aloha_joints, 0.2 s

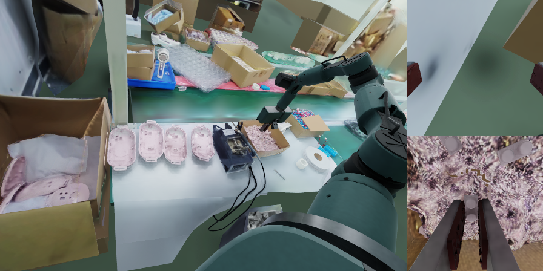R joints 12 14 129 47 140 -47 -22, 425 -873 39, 1 -1 -100, 44 90 0, 9. L joints -84 -90 106 -104 20 45 -21, 512 396 -186, 55 -1 -84, -2 -100 0, 86. Base. Head -47 55. Camera 290 -38 641, 32 -62 -71, -68 -68 28
[-1.461, -1.577, 1.852, -1.820, 0.348, 0.778, -0.369, 1.00, 0.212, 0.249, 2.243, 0.825, 2.450, -0.814, -0.387, 0.10, 0.000, 0.000, 0.000, -0.824, 0.962]

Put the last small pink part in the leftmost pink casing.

[-1.461, -1.577, 1.852, -1.820, 0.348, 0.778, -0.369, 1.00, 0.231, 0.249, 2.232, 0.833, 2.435, -0.815, -0.377, 0.00, 0.000, 0.000, -0.001, -0.822, 0.963]
